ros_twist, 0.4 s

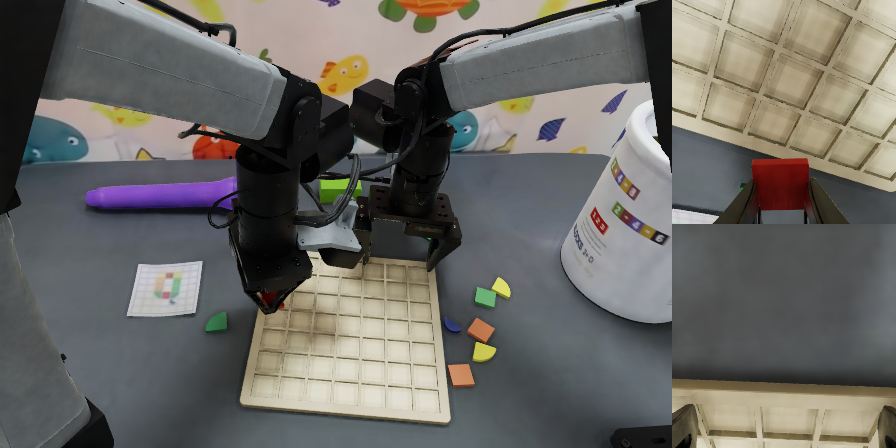R 281 -33 21, -15 7 -99, -15 -99 -5, 84. L 197 138 60, -4 4 -100, -97 -26 3, 24. Camera -151 123 521, 70 -11 -70, -9 -99 6

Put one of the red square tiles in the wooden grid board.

right_twist: {linear: {x: 0.001, y: -0.002, z: 0.001}, angular: {x: 0.00, y: 0.00, z: -0.01}}
right_gripper: {position: 0.084}
left_twist: {linear: {x: -0.100, y: -0.052, z: -0.013}, angular: {x: 0.10, y: 0.12, z: -0.39}}
left_gripper: {position: 0.019}
